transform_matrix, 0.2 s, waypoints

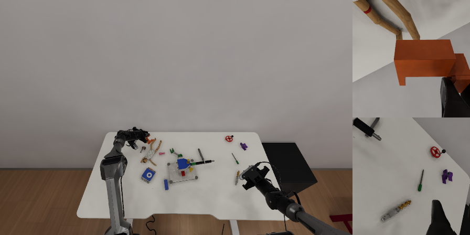R 293 -280 226, 78 5 -62, 46 -73 52, 32. L 602 301 118, 57 -51 -65, 73 67 12, 13. Camera -49 76 1019, 67 2 -75, 1 -100 -2
right matrix: 0.424 0.457 0.782 0.293 0.687 -0.725 0.051 -0.280 0.590 0.515 -0.621 0.226; gripper: 0.032
left matrix: -0.377 0.730 0.570 0.602 0.539 0.673 -0.506 0.301 -0.754 0.116 -0.647 0.118; gripper: 0.013

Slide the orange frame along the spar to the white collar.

right matrix: -0.007 0.529 0.849 0.294 0.793 -0.514 0.327 -0.199 0.609 0.675 -0.416 0.264; gripper: 0.037
left matrix: -0.158 0.843 0.515 0.582 0.625 0.489 -0.609 0.228 -0.765 0.225 -0.604 0.156; gripper: 0.000
